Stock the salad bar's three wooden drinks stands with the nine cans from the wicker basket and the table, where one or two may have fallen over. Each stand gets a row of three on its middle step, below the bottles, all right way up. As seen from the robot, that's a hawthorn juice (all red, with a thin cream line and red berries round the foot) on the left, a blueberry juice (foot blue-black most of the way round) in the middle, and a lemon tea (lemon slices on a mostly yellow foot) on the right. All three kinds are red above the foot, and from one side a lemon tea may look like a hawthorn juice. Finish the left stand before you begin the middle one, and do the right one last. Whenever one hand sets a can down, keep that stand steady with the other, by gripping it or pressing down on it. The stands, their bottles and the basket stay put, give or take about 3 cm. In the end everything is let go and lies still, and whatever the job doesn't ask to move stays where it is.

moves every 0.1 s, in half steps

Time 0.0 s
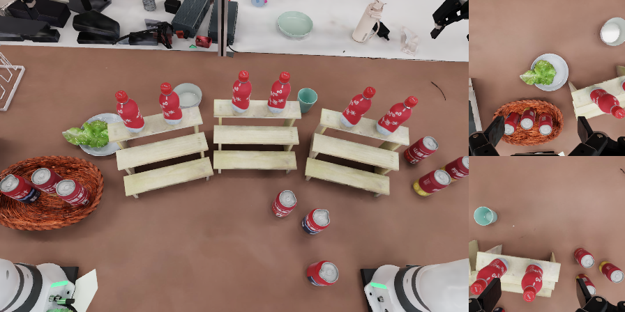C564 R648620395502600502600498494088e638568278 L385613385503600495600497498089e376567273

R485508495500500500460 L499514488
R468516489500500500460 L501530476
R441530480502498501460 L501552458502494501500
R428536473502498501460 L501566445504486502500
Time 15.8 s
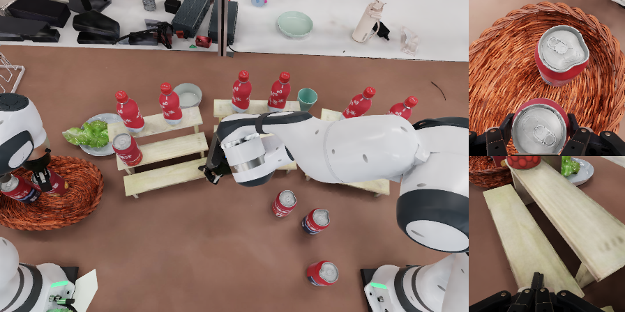C564 R486717343429569514520500598000e588592287 L364714326474595483446500584067e384565255

L500500500500500500460
L500498500500500500460
L502482501500500500460
L503466499
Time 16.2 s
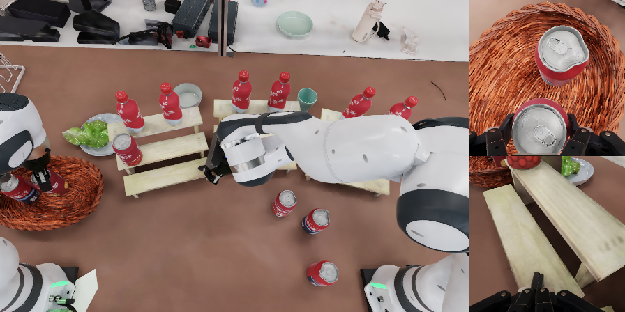C564 R486717343429569514520500598000e588592287 L364714326474595483446500584067e384565255

L521444493
L541434485500502500490
L577432471496508498490
L597434461495512497490
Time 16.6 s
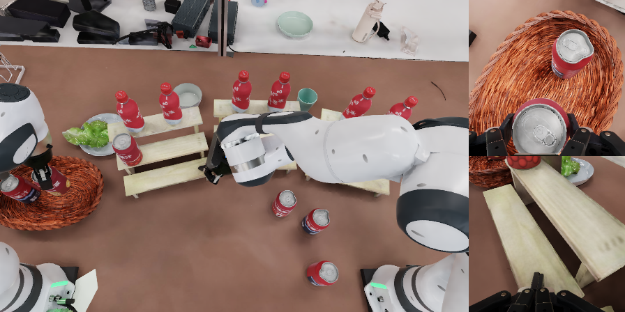C564 R486717343429569514520500598000e588592287 L372702323473595484449500586067e391566239

L613438458493518496490
L613440460491522496490
R500502500 L613442465492524494490
R500504500 L615442470492526494490
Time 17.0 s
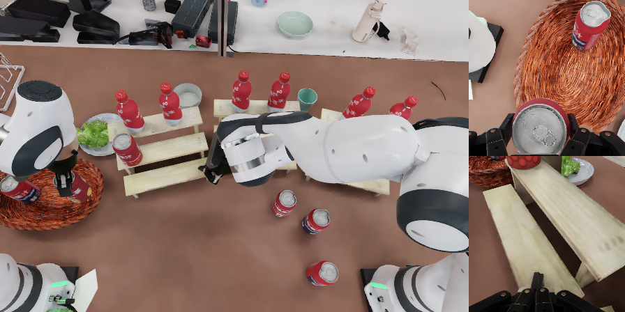C564 R486717343429569514520500598000e588592287 L395690315473595483464506593067e390570223

R499506502 L619442476494524495490
R499506502 L620442483496522496490
R499506502 L618444505497522496490
R498506504 L618446518497520496490
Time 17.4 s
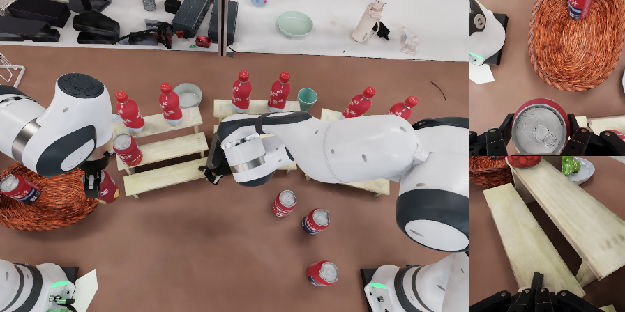C564 R486718342429569514520501598000e588592287 L423678313473595486484510598067e388569225

R498508504 L615456543499520497490
R499510502 L608464560502520501490
R499512502 L604478574504518502490
R499514502 L602486582504516500490
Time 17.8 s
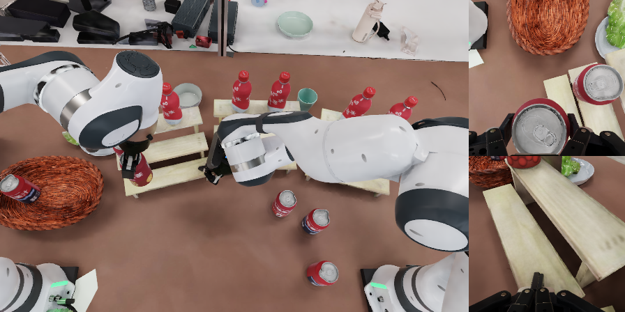C564 R486718343429569514520501598000e588592287 L446672326472596492499508600067e391566246

R500516500 L598496586506516501490
R500518500 L596500590510516503490
R502518501 L596506590509512504490
R503518499 L589510591506510505490
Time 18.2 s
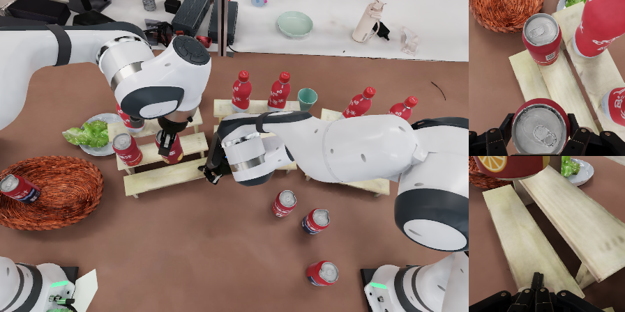C564 R486718343429569514520501598000e588592287 L466674344471596501511502599067e391571278

R503518499 L572520585504506504490
R503518499 L558526576505502503490
R503518499 L532528547
R503518499 L514532529
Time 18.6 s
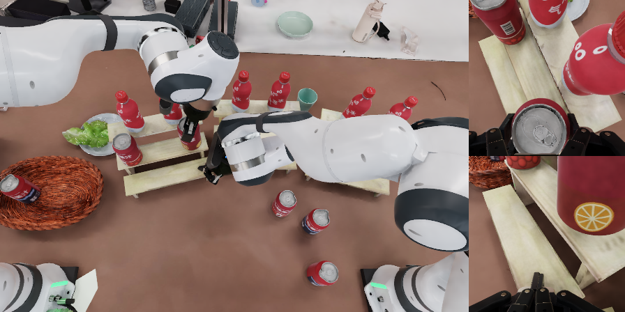C564 R486718343429569514520501598000e588592287 L476681357470595504513500599067e397583296

R503518499 L501528512
R503518499 L503522508
R503518499 L502512501e513498491
R503518499 L500510500e514496489
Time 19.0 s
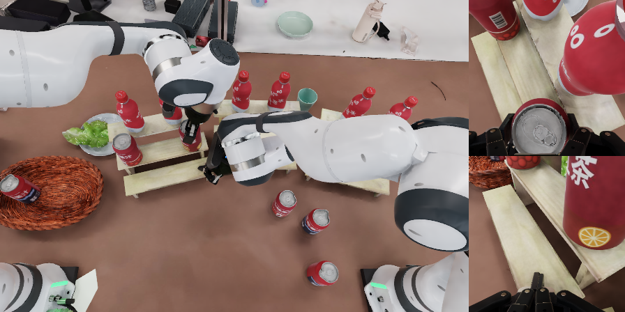C564 R486718343429569514520501598000e588592287 L476687359469595504512500599067e399585299

R503518499
R503518499
R503518499
R503518499
R503518499
R503518499
R503518499
R503518499
R503518499
R503518499
R503518499
R503518499
R503518499
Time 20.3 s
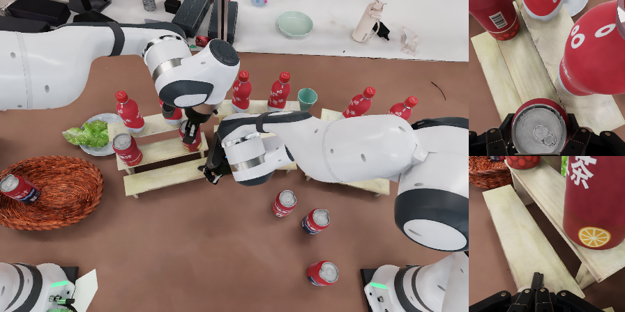C564 R486718343429569514520501598000e588592287 L476687359469595504512500599067e399584297

R503518499 L501502498500500500521
R503518499 L501502498500500500521
R503518499 L505484498500500500521
R503518499 L510462498500500500515
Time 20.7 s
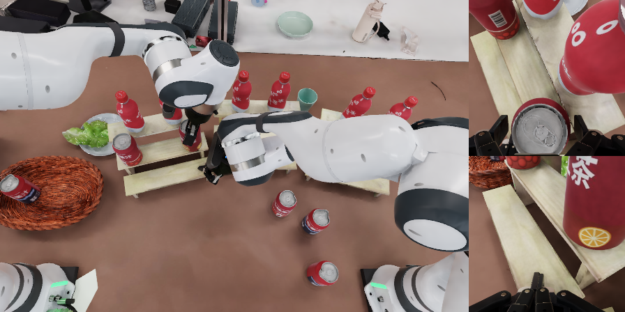C564 R486718343429569514520501598000e588592287 L477686359470595504513500599085e399584297

R503518499 L507432490499500502506
R503518499 L499422479
R503518499 L476432459e485456439
R503518499 L451446445500496500500e473442420
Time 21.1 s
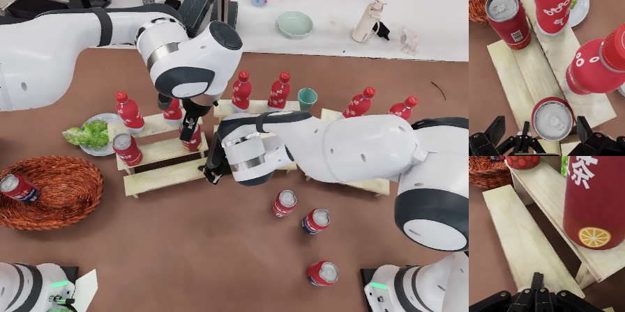C564 R486718343429569514520501598000e588592287 L475672354469595504512500599088e398578288

R503518499 L417466423501490503500
R503518499 L402476414503486504500
R503518499 L391490410503480504500
R503518499 L388494415503476504500
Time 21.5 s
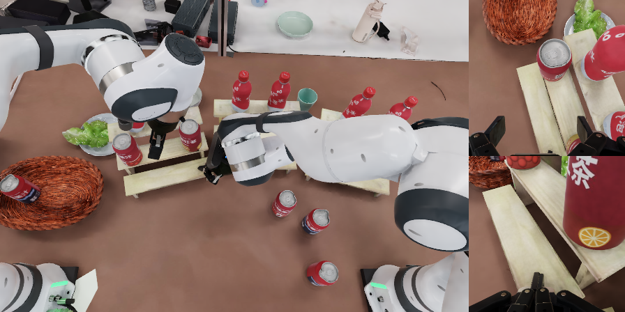C564 R486718343429569514520501598000e588592287 L457668339466594502501499600088e391567266

R503512499 L383504431501474503500
R503506499 L381510443501474503500
R503500499 L373520464499474502500
R503494499 L371526476499474502500
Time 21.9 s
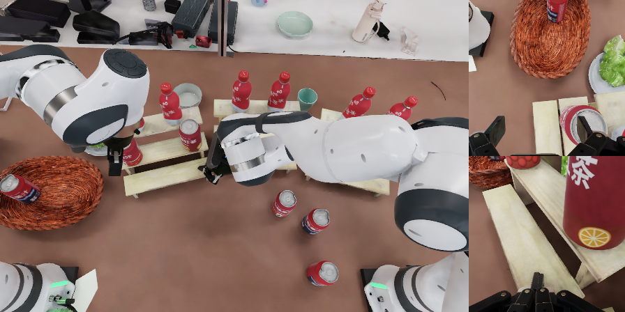C564 R486717343429569514520501598000e588592287 L427671327464593494478498597088e388565240

R503494499 L371532499499472502500
L373536509498472504500
L376536512498472504500
L374536511498470504500
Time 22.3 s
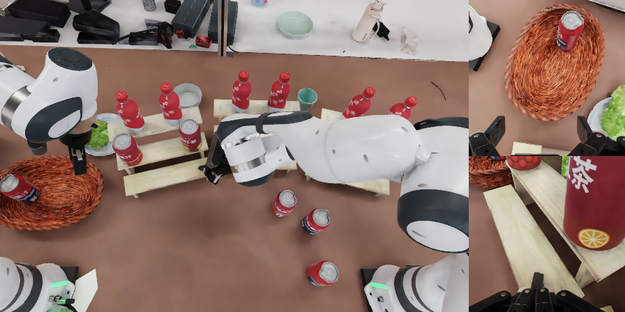C564 R486717343429569514520501598000e588591286 L400679328464592484456499590088e386566237

L374536502498470504500
L372536497497470505500
L374538489496470504500
L376538485496472504500
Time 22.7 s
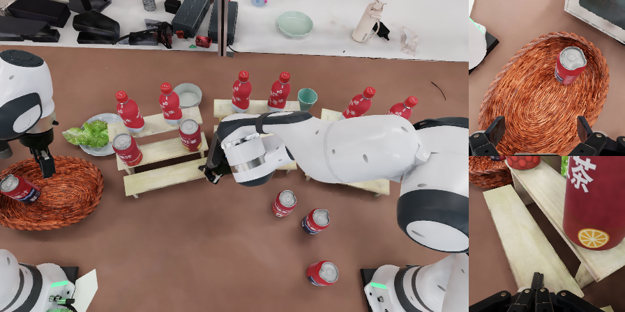C564 R486717343429569514520500598000e588592286 L372687326467591473436500577088e385565241

L377540482496480503500
L381542479498488504500
L402544481
L423546484
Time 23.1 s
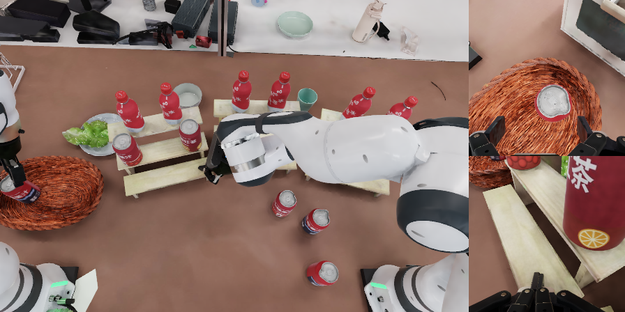C564 R486717343429569514520500598000e588592286 L350697322469590469430500571088e383564247

L459542489
L478536491
L494516499
L496502503
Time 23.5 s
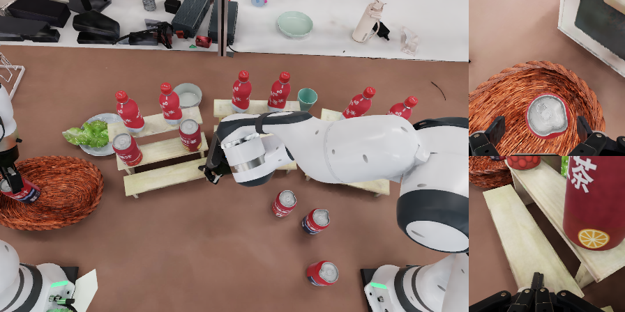C564 R486717343429569514520500598000e588592286 L346703320469590469430500571088e381564251

L498494504
L499496502
L497496501
L497496501
hold
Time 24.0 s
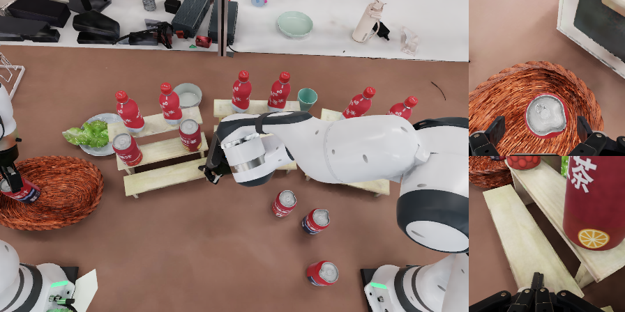C564 R486717343429569514520500598000e588592286 L345703320468590469430500571088e381564251

hold
hold
hold
L496510498
L494520499
